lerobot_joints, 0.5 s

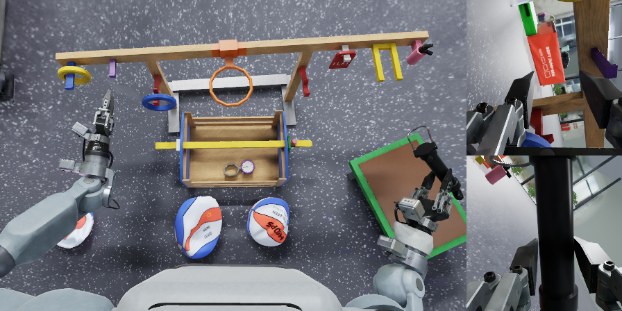R joints -121 75 56 122 -27 1 27, 296 -513 453, 89 -45 6, -27 -42 86, 34. L joints 50 -24 33 -90 -155 -26 44, 549 366 343, 99 -11 0, -2 -20 98, 42. Camera 155 -8 1213, 24 1 -97, 0 -100 -1
{"right_j1.pos": -120.9, "right_j2.pos": 74.9, "right_j3.pos": 56.4, "right_j4.pos": 122.2, "right_j5.pos": -26.6, "right_j6.pos": 1.4, "right_j7.pos": 26.5, "right_grip.pos": 33, "left_j1.pos": 49.6, "left_j2.pos": -23.6, "left_j3.pos": 32.8, "left_j4.pos": -90.0, "left_j5.pos": -155.4, "left_j6.pos": -26.3, "left_j7.pos": 43.9, "left_grip.pos": 41}

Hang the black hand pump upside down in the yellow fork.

{"right_j1.pos": -108.4, "right_j2.pos": 73.3, "right_j3.pos": 46.9, "right_j4.pos": 114.9, "right_j5.pos": -15.9, "right_j6.pos": 7.3, "right_j7.pos": 32.2, "right_grip.pos": 21, "left_j1.pos": 60.9, "left_j2.pos": -21.5, "left_j3.pos": 21.4, "left_j4.pos": -88.2, "left_j5.pos": -157.5, "left_j6.pos": -27.6, "left_j7.pos": 45.9, "left_grip.pos": 42}
